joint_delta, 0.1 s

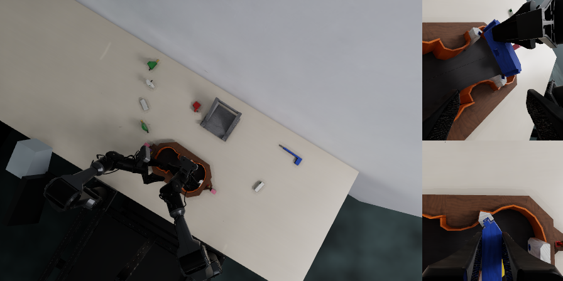R joints 52 113 -82 -24 54 67, 318 -5 101, 38 -3 -92, -7 -100 0, 21. L joints -6 97 -27 -93 55 99, 248 99 103, 23 -83 -50, -51 -54 67, 79. Camera 399 -84 1314, 7 5 -100, 50 -86 -1

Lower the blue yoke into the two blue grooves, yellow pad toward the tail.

R499504498500499502479 L500500500500500500501
